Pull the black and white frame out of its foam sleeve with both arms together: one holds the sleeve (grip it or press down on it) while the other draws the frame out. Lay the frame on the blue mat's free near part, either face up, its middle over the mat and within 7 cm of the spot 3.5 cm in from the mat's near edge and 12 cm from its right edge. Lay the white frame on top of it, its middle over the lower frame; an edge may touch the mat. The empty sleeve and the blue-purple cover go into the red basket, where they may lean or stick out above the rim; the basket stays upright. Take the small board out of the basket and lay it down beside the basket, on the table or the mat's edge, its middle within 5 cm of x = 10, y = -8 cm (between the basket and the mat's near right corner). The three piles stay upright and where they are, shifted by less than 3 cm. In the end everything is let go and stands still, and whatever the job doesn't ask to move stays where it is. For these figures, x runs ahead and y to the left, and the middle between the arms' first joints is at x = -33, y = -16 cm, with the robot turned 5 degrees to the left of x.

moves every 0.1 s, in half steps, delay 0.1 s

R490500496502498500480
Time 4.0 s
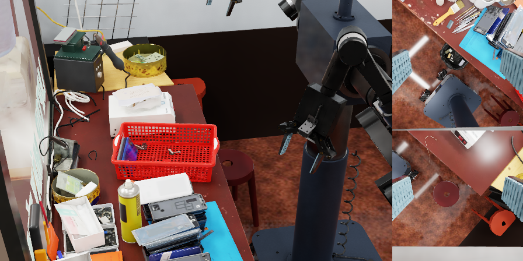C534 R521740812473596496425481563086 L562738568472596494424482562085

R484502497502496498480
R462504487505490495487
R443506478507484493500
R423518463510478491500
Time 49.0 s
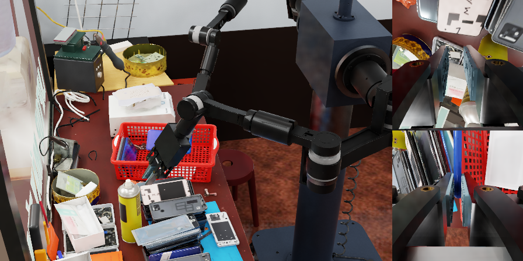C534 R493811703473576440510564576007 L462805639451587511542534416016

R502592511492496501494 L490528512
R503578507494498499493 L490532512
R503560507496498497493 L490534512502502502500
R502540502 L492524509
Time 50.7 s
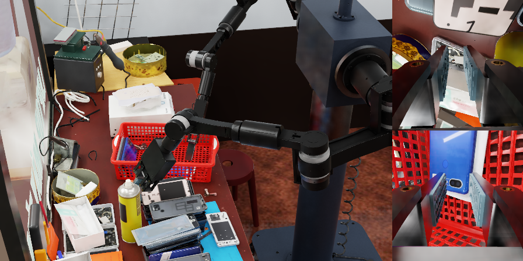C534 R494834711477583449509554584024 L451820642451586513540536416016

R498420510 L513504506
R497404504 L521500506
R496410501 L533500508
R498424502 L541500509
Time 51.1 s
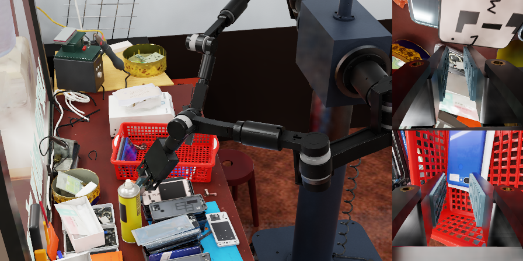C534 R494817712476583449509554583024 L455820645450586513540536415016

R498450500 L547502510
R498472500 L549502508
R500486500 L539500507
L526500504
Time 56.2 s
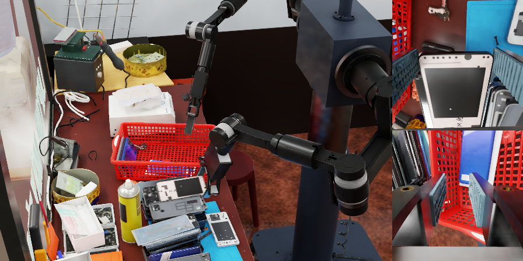C534 R494809712476582449509554583024 L507823657473591533523539411072

L527440496
L538438494
L529454495
L515472494
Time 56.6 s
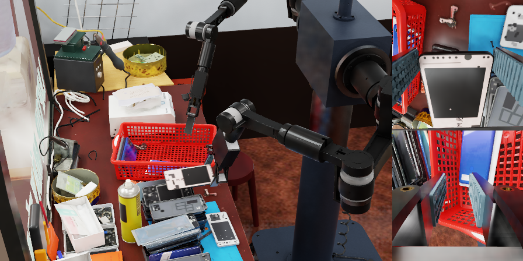C534 R494809712476582449509554583024 L513812656473591533522539411072

L507488497
hold
hold
hold
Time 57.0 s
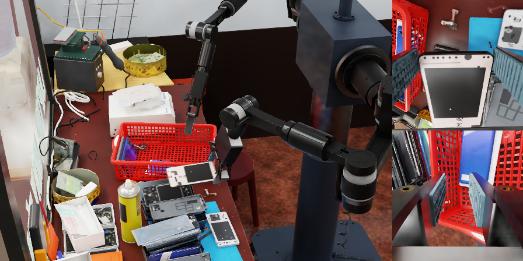C534 R494809712476582449509554583024 L514810656473591532522539411072

L501500494498506502500
L504500489498512502500
L508500477495522503500
L512502467491532505500
L516502454489542504500
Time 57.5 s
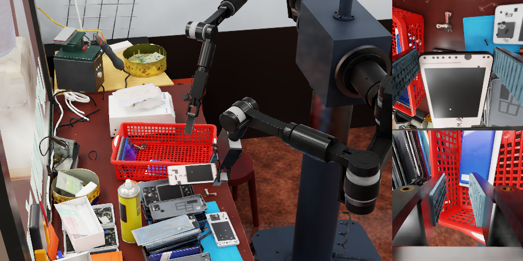C534 R494809712476582449509554583024 L516810651476591533505535406073

L520502444487550506500
L518504440486552508500
L518504440487556506500
L520502441487554506500
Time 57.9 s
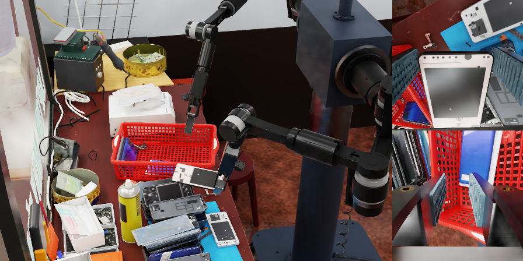C534 R494809712476582449509554583024 L520811639485594532464524410073

L520502441486554508500
L521504439486556508500
L519502438487554506500
L518504440487554506500
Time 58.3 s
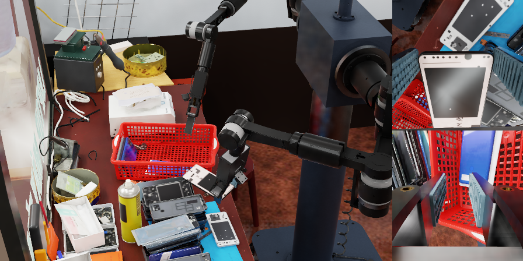C534 R494809712476582449509554583024 L524812626492596527428513432073

L518506440486556508500
L517524438486552508500
L515542436486550508500
L508568451491532505500
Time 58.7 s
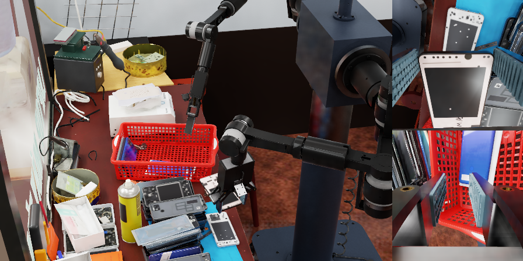C534 R494809712476582449509554583024 L527816613496598520405502467073

L502588464496514501500
L499592471498510500500
L498588475498508500500
L501574484
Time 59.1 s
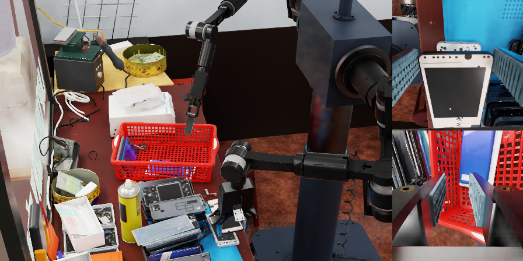C534 R494809712476582449509554583024 L527835606496598517403501476073

L502556490
L501538496
L500526500
L500514500
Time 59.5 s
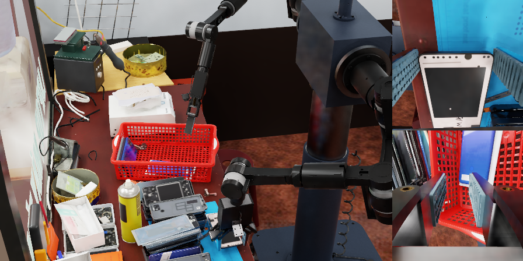C534 R494809712476582449509554583024 L527843605497598517403501476073

L500504500
hold
hold
L500500500500502500514
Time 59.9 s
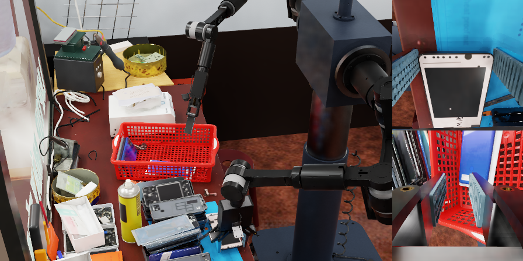C534 R494809712476582449509554583024 L527844605497598517403501476073

L500498500500502500511
L500488500500500500510
L500480500
L502458498
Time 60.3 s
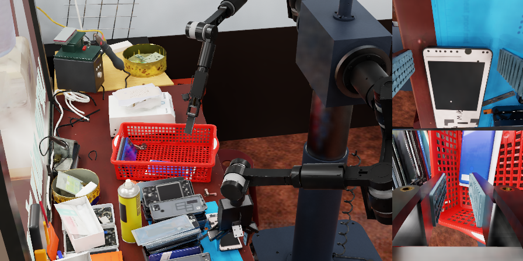C534 R494809712476582449509554583024 L527843605497598517403501477082

L507440495
L513418486
L519404481
L517414481
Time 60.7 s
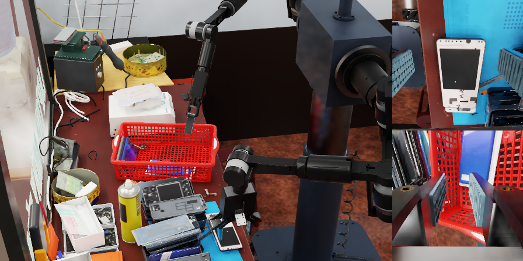C534 R494809712476582449509554583024 L530826603497598517403501477082

L515426484
L510450490
L507470493
L502486498
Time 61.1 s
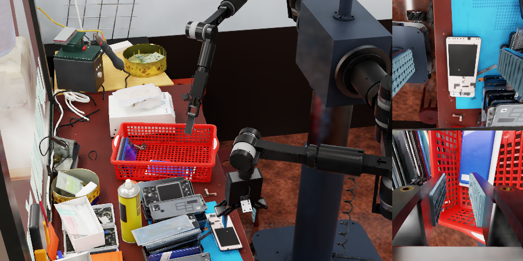C534 R494809712476582449509554583024 L532815601497598517403501477082

L500496500
hold
hold
hold
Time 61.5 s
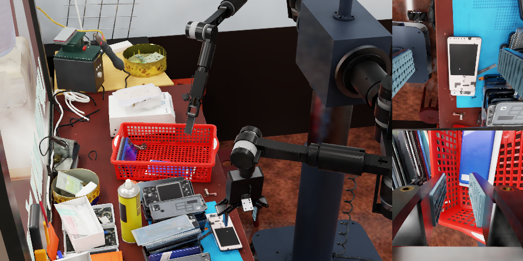C534 R494809712476582449509554583024 L532815601497598517403501477082

hold
hold
hold
hold
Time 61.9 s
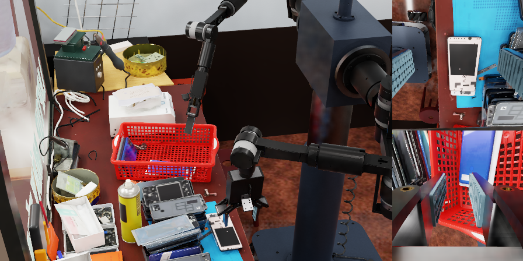C534 R494809712476582449509554583024 L533815601497598517403501477082

hold
hold
hold
hold
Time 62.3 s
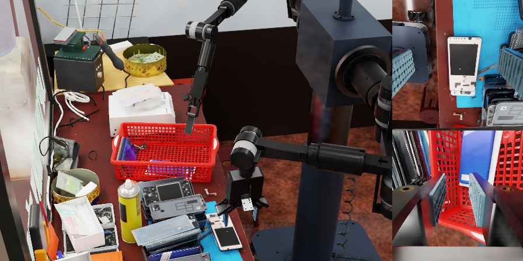C534 R494809712476582449509554583024 L533815601497598517403501477082

hold
hold
hold
hold
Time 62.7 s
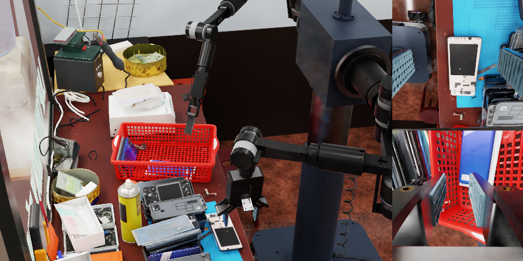C534 R494809712476582449509554583024 L533815601497598517403501477082

done
